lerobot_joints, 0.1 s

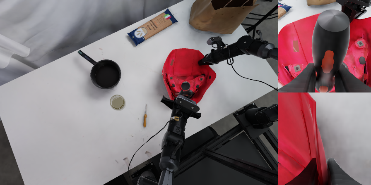R joints -5 105 -54 48 41 -32, 356 -222 71, 25 46 -85, -8 -87 -49, 8. L joints -53 82 -38 2 -11 5, 254 -10 204, 56 -68 -47, -80 -59 -10, 19. Camera 233 214 896, 17 -9 -98, -49 -87 0
{"right_j1.pos": -4.6, "right_j2.pos": 105.4, "right_j3.pos": -54.2, "right_j4.pos": 47.8, "right_j5.pos": 40.7, "right_j6.pos": -32.4, "right_grip.pos": 8, "left_j1.pos": -52.9, "left_j2.pos": 81.6, "left_j3.pos": -37.9, "left_j4.pos": 2.1, "left_j5.pos": -10.5, "left_j6.pos": 4.7, "left_grip.pos": 19}

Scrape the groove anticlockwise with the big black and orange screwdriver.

{"right_j1.pos": -4.6, "right_j2.pos": 105.4, "right_j3.pos": -54.2, "right_j4.pos": 47.8, "right_j5.pos": 40.7, "right_j6.pos": -32.4, "right_grip.pos": 0, "left_j1.pos": -52.6, "left_j2.pos": 84.3, "left_j3.pos": -36.4, "left_j4.pos": 2.6, "left_j5.pos": -14.8, "left_j6.pos": 4.4, "left_grip.pos": 0}
